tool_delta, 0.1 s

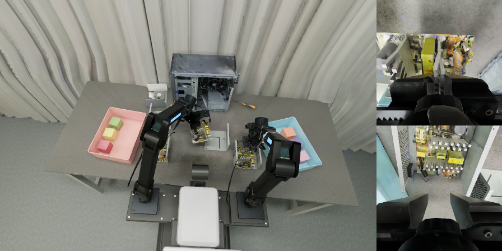R 341 1011 485, -1 97 25, -100 0 -4, 34. L 60 979 585, 48 87 7, -17 2 99, 3. Camera 1146, 0 86 51, 100 0 0

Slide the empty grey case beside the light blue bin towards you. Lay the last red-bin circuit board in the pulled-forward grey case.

R518435493497495488501 L439496531508498514497
